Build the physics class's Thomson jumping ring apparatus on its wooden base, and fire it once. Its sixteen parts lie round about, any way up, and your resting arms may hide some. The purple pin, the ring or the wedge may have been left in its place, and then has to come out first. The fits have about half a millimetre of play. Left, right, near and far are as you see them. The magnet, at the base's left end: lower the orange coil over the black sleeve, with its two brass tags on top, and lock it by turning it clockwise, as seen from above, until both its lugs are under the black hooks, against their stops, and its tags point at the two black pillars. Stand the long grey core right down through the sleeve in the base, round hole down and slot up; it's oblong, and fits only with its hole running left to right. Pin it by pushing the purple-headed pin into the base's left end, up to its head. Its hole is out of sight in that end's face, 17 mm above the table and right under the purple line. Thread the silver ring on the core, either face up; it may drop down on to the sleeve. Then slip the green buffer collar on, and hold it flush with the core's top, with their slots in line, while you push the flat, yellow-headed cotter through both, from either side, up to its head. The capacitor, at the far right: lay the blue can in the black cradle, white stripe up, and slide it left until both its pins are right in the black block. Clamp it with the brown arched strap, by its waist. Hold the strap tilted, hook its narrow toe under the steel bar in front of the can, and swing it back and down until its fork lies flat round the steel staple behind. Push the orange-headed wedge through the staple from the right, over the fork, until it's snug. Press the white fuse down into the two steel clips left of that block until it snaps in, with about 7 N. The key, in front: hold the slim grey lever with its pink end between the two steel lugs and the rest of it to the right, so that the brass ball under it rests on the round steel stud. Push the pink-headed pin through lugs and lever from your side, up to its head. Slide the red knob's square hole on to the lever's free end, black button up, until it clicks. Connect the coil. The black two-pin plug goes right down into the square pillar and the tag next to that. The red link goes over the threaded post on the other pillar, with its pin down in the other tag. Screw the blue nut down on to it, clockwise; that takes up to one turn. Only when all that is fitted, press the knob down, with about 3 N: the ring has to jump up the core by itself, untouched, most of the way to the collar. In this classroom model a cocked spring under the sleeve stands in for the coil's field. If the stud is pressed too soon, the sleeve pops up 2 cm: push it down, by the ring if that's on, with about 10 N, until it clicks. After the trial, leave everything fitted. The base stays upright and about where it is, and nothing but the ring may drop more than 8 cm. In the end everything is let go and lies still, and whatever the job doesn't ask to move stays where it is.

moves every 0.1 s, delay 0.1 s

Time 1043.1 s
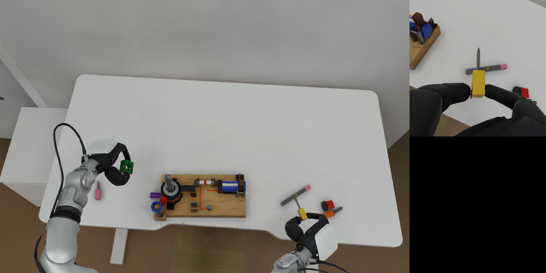C563 R565763318488569571593483533016e545741240 L434754356537593505499495600037e416698283

R478488504501487501490 L528478497501501483490
R476488505501487502490 L529478498501502482490
R472488506501485502490 L531476497501502480490
R478489504501488501490 L527479497501502483490
